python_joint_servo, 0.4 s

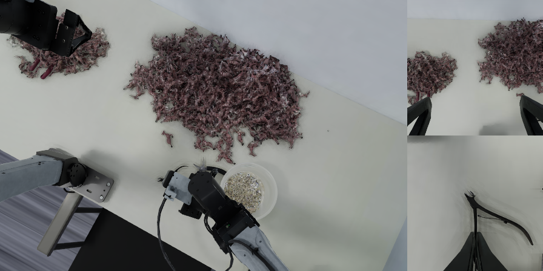R joints 66 96 35 11 -19 -19, 99 49 20, -5 68 -73, 100 5 -3, 4. L joints 12 78 99 -85 7 11, 278 348 314, 47 -2 -88, 0 -100 2, 98. Camera 152 6 753, 13 6 -99, 45 -89 0
right.servo_j([1.154, 1.682, 0.615, 0.186, -0.331, -0.333])
right.gripper.move(0.004)
left.servo_j([0.212, 1.356, 1.733, -1.475, 0.123, 0.183])
left.gripper.move(0.098)

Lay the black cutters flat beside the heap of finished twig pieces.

right.servo_j([1.152, 1.595, 0.684, 0.059, -0.337, -0.331])
right.gripper.move(0.000)
